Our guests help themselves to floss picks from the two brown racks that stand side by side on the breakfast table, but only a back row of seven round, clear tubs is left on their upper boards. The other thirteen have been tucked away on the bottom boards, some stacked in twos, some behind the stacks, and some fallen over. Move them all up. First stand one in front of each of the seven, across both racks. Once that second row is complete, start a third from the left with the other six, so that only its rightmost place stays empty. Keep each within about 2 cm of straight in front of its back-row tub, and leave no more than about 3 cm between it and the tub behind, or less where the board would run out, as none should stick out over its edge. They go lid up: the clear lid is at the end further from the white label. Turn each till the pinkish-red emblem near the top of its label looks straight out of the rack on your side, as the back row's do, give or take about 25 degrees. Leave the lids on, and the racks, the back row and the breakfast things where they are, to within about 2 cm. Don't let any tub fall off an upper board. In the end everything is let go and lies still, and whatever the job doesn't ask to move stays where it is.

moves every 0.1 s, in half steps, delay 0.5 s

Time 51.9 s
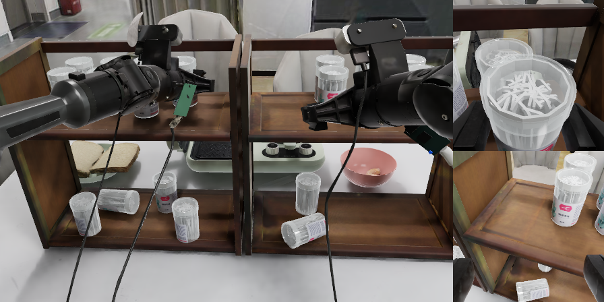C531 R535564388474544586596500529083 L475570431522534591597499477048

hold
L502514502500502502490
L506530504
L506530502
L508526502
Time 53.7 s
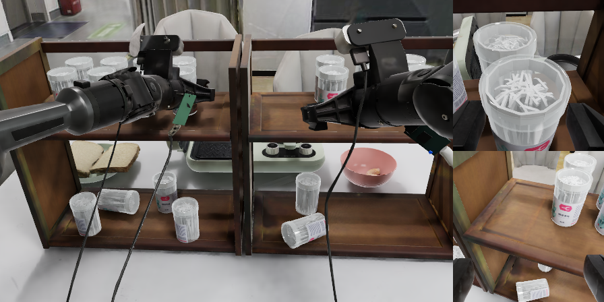C531 R535564388474544586596500529083 L474574430522535591597500477058

L427534384483506515513
L426554402488508503507
L427568426493508490500
L420590471501500480500
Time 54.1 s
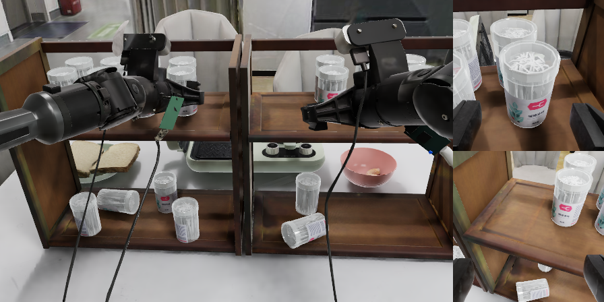C531 R535564388474544586596500529083 L470570418520536591597501477067

L418602505511492477500
L408614530517478479500
L396620540519468481500
L408614542515460487500
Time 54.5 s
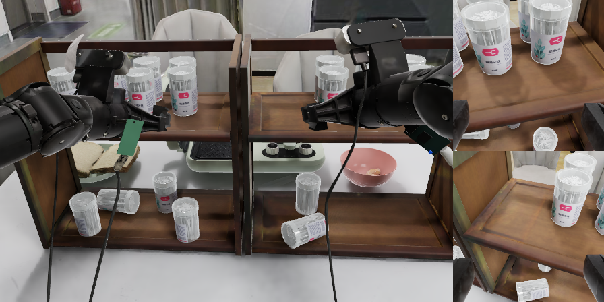C531 R535564388474544586596500529083 L459572401521543588597505475082

L430586532510462495500
L418596529506448502500
L422614533498446508500
L426634534493446512500
